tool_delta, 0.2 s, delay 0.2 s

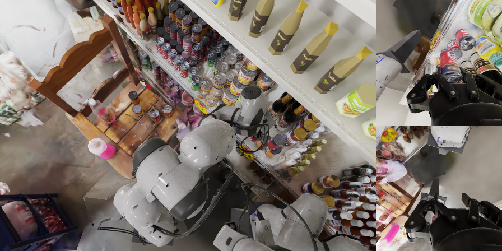R 143 878 -153, -9 100 -1, 13 0 -99, 72. L 349 1028 293, 37 92 -16, 28 6 96, 56. Camera 1335, 0 95 30, 100 0 0

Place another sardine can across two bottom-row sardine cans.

R500500500500500500499 L471522532501499499460
